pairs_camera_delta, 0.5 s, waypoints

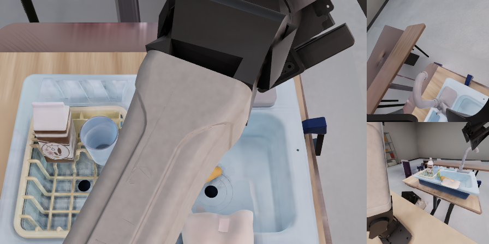R 75 -105 559, 36 -29 89, 50 86 8, 74. Camera 686, 0 -51 -86

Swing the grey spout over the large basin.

position x=+20 y=-30 z=+76 rotation rx=+0.2 ry=-2.9 rz=-1.0
